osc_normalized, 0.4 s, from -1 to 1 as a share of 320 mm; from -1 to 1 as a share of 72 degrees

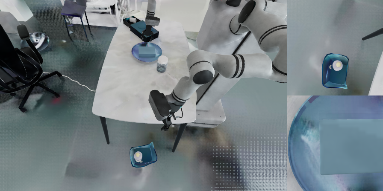R 417 -215 83, 8 2 -100, 99 12 8, 63. L 286 524 152, 19 9 -98, 43 -90 0, 64. Camera 352 754 700, 4 -55 -83, -99 -11 2

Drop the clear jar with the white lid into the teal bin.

[-0.001, 0.000, 0.000, 0.000, 0.001, 0.002, -1.00, 0.034, -0.173, -0.058, -0.041, 0.032, -0.126, -0.99]
